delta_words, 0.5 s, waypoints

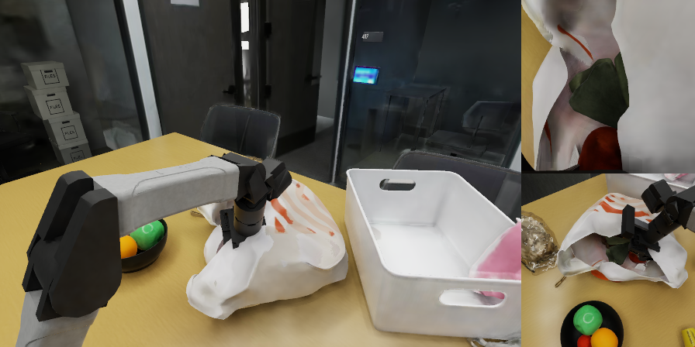R -32 455 467, -9 89 44, 98 0 21, 55. Camera 510, -1 46 89, 100 2 0

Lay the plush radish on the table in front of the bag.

R left 9 up 82 near 7 tipaway 5 ccw 1 tipleft 1 close 16
